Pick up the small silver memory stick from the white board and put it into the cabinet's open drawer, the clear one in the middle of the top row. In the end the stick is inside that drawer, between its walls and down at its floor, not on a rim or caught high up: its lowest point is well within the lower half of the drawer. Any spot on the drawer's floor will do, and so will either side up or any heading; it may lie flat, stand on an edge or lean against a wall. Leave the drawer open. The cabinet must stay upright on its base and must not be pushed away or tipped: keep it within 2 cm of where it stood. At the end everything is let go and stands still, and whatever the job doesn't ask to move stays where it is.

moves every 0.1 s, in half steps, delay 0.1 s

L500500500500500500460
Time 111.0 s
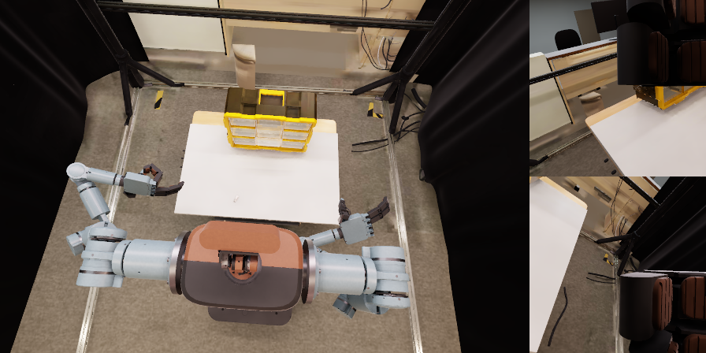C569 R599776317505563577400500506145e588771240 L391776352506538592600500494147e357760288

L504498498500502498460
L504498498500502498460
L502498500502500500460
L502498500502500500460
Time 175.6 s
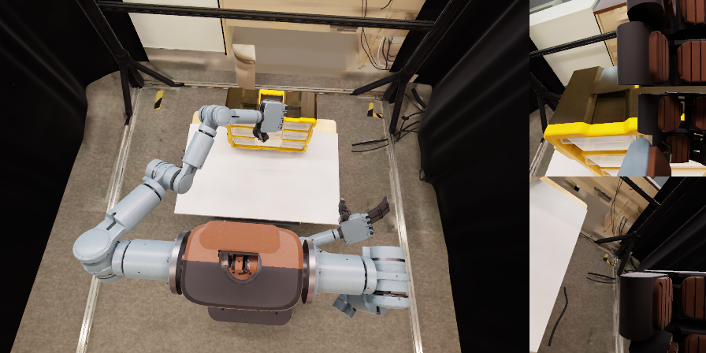C569 R599776317505563577400500506145e588771240 L503743396440557556578526556000e437709320

L502500502
hold
hold
hold
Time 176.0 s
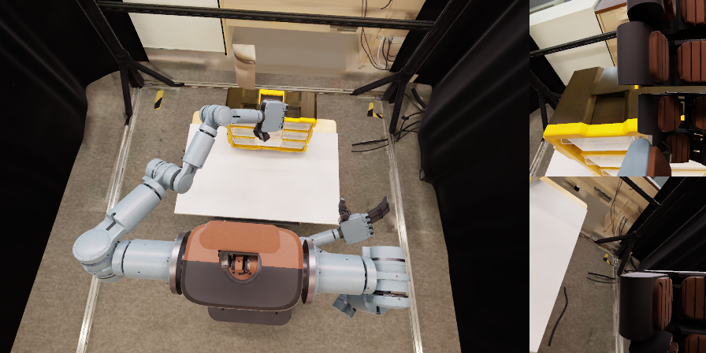C569 R599776317505563577400500506145e588771240 L503743396440557556578526557000e437708319

hold
L500512502
L502524502
L502530498
L500528500
L500526500
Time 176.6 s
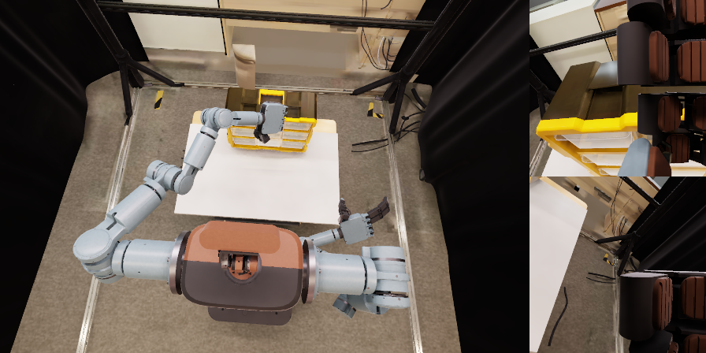C569 R599776317505563577400500506145e588771240 L503747397440557556578526557000e437711319

L500524500
L500522500
L500518500
L500516500
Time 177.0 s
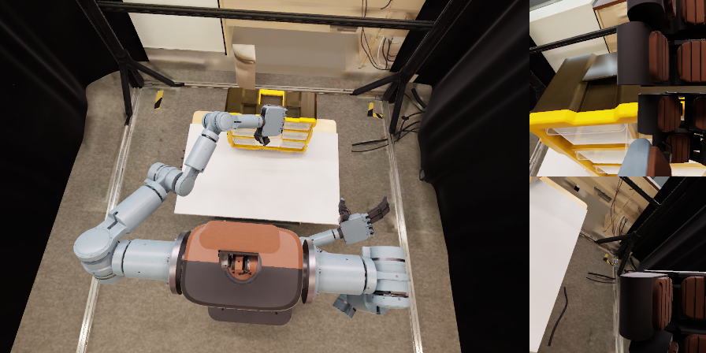C569 R599776317505563577400500506145e588771240 L503751397440557556578526557000e437713319

L500516500
L500516500
L502514500
L500512500
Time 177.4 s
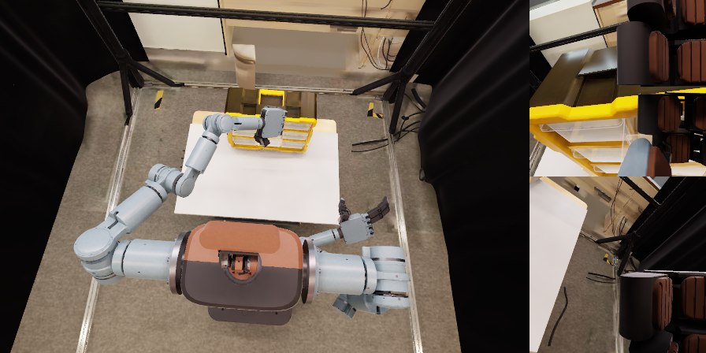C569 R599776317505563577400500506145e588771240 L503754397440557556578526557000e437715318

L500510500
L500510500
L500508500
L500508500
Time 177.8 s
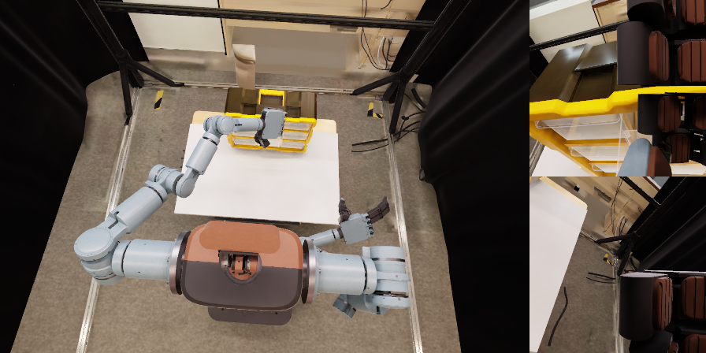C569 R599776317505563577400500506145e588771240 L504757397440557556578526557000e437716318

L500508500
L500506500
L500506500
L500506500
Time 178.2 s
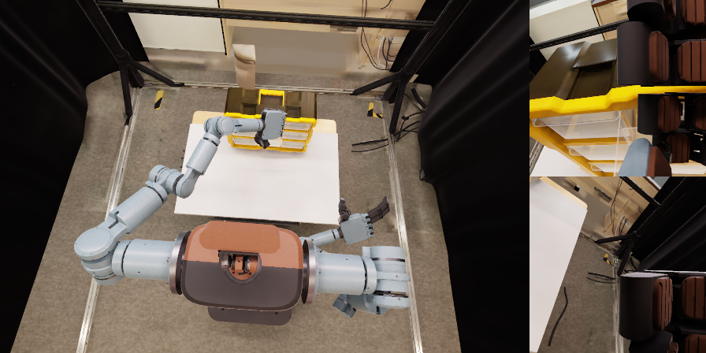C569 R599776317505563577400500506145e588771240 L504758397440557556578526557000e437716318

L500506498
L500504500
L500504502
L500506500
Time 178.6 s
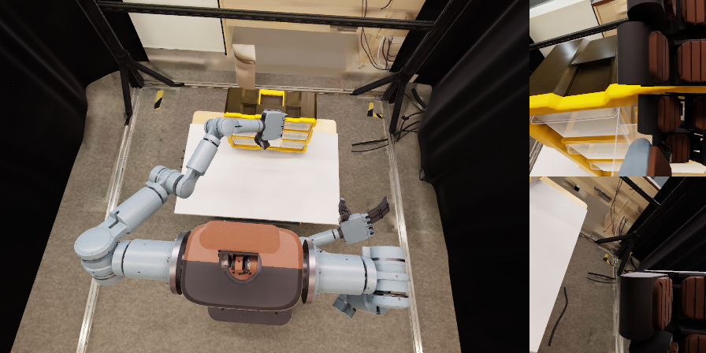C569 R599776317505563577400500506145e588771240 L504759397440557556578526557000e437717318

L500504500
L500504500
L500504500
L500506500
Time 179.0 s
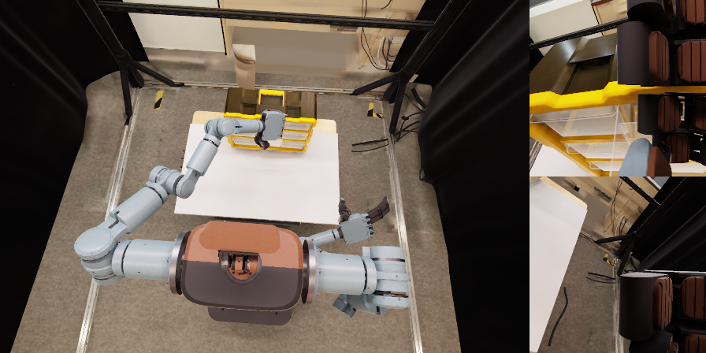C569 R599776317505563577400500506145e588771240 L504760397440557556578526557000e437717318

hold
hold
hold
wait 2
L500500500500498500532
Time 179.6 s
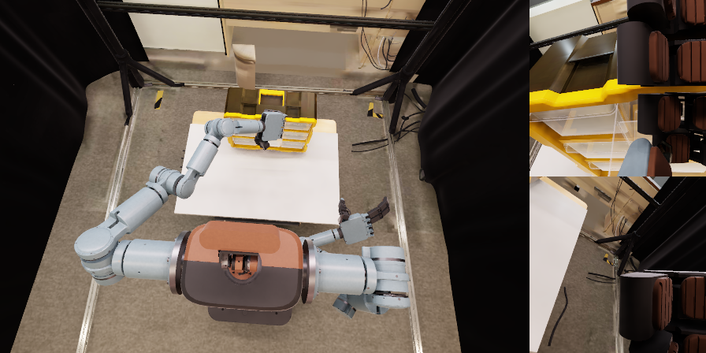C569 R599776317505563577400500506145e588771240 L504760397440557556578526557000e437717318

L500500500500498500532
L500500500502500500518
L500500500500500500507
L500500500500500502507
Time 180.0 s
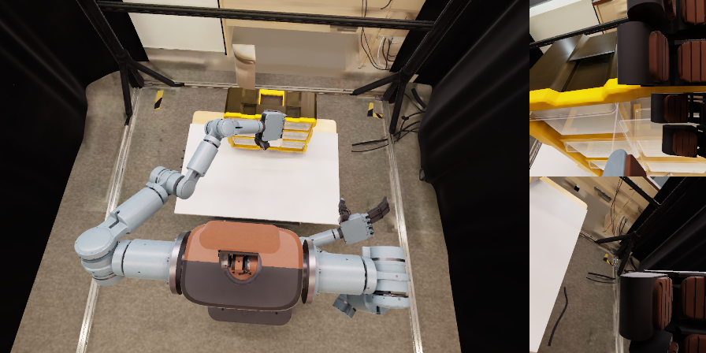C569 R599776317505563577400500506145e588771240 L504761397440557556578526558021e437718318

L500500500500500500506
L500500500500500500506
L500500500500500500506
L500484500500500500506
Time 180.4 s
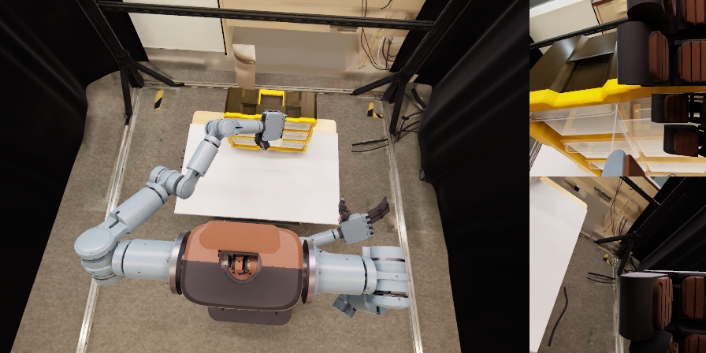C569 R599776317505563577400500506145e588771240 L504761397440557556578526557023e437717318

L500468500500500500506
L496440498
L492420497
L467416490
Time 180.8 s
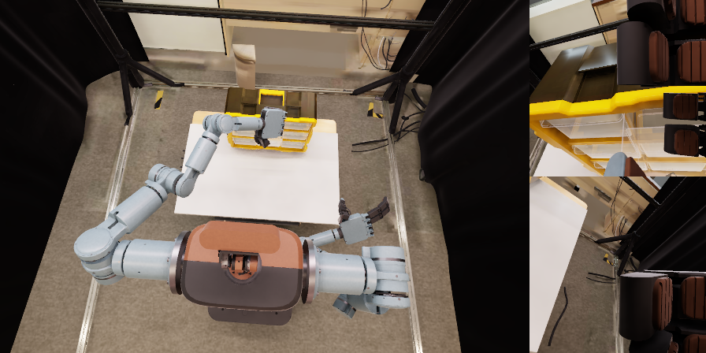C569 R599776317505563577400500506145e588771240 L503752396440558555578527557030e436715319

L444422480
L436436481
L432442481
L461468491
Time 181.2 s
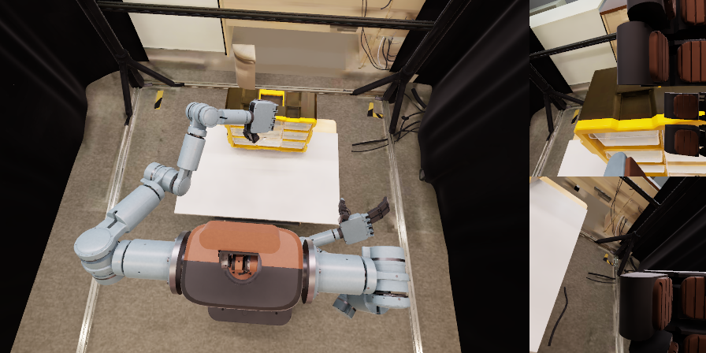C569 R599776317505563577400500506145e588771240 L492736392440557556578526557031e433718320

L490492501
hold
hold
hold
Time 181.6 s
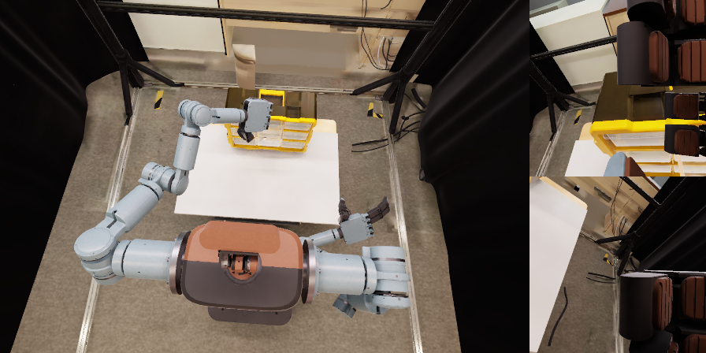C569 R599776317505563577400500506145e588771240 L489733391440557556578526557031e431719321

hold
hold
hold
hold
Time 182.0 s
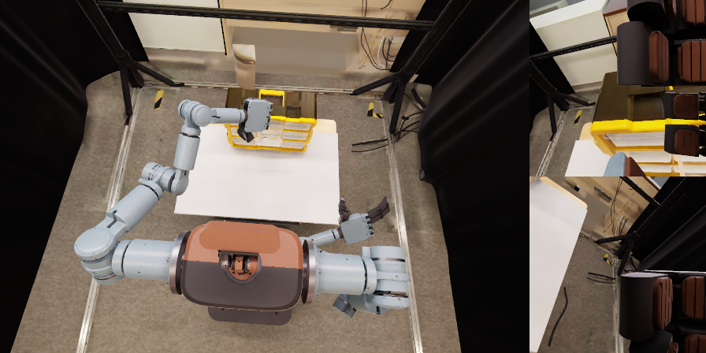C569 R599776317505563577400500506145e588771240 L489733391440557556578526557031e431719321

hold
hold
hold
hold
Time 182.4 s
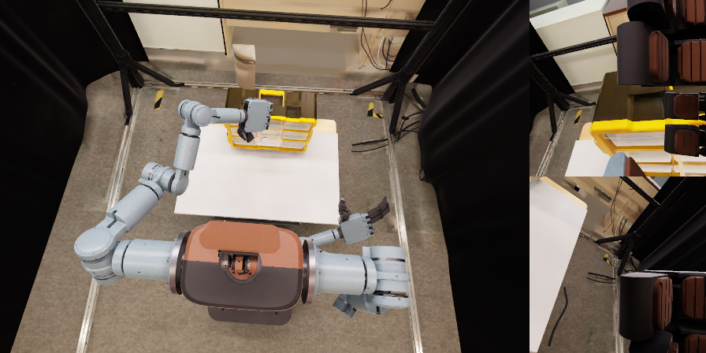C569 R599776317505563577400500506145e588771240 L489734391440557556578526557031e431719321

hold
hold
hold
hold
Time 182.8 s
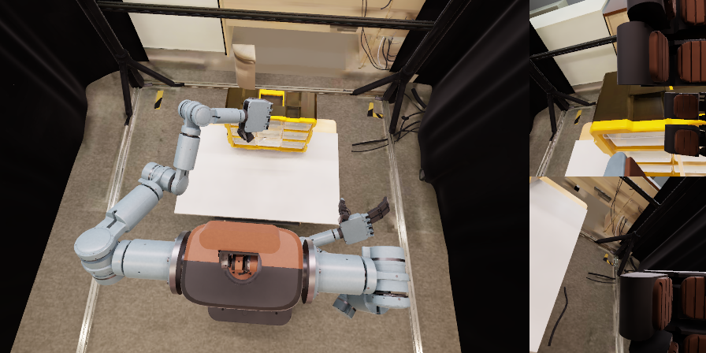C569 R599776317505563577400500506145e588771240 L489734391440557556578526557031e431719321

done
